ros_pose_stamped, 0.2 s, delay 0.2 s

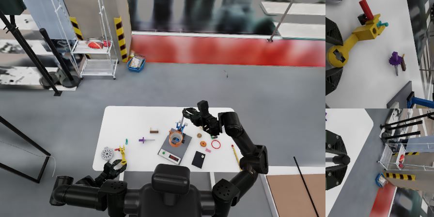R 519 -106 457, 72 48 -51, 55 -84 -2, 18. L 326 320 15, 72 -47 -51, -54 -84 1, 41. Camera -109 45 1399, 56 -1 -83, 2 -100 2
right_pose: {position: {x: 0.5187, y: -0.1061, z: 0.4574}, orientation: {x: -0.833, y: -0.244, z: -0.474, w: 0.149}}
right_gripper: {position: 0.0179}
left_pose: {position: {x: 0.3258, y: 0.3195, z: 0.0149}, orientation: {x: 0.834, y: -0.245, z: 0.473, w: 0.142}}
left_gripper: {position: 0.0415}

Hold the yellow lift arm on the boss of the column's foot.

right_pose: {position: {x: 0.5188, y: -0.1061, z: 0.4575}, orientation: {x: -0.833, y: -0.244, z: -0.474, w: 0.149}}
right_gripper: {position: 0.0000}
left_pose: {position: {x: 0.3320, y: 0.3143, z: 0.0390}, orientation: {x: 0.832, y: -0.245, z: 0.477, w: 0.142}}
left_gripper: {position: 0.0000}
